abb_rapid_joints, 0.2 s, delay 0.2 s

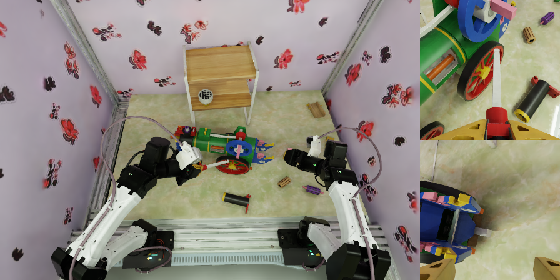R joints -12 55 40 -33 -35 12, 275 -263 171, 65 45 -61, 6 -83 -55, 53. L joints -30 55 55 -40 32 23, 204 93 254, 32 -77 -55, -92 -39 2, 14. Camera -129 44 961, 53 1 -85, -1 -100 -2
T_ROB_R: MoveAbsJ [-11.6,54.7,40.3,-33.5,-35.1,11.5], vmax, fine, tool0;
T_ROB_R: g_MoveTo 52.8;
T_ROB_L: MoveAbsJ [-30.4,54.7,55.1,-39.8,31.6,22.7], vmax, fine, tool0;
T_ROB_L: g_MoveTo 13.6;

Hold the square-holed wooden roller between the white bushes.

T_ROB_R: MoveAbsJ [-8.0,57.9,43.7,-40.0,-27.6,22.0], vmax, fine, tool0;
T_ROB_R: g_MoveTo 53.5;
T_ROB_L: g_MoveTo 0.0;
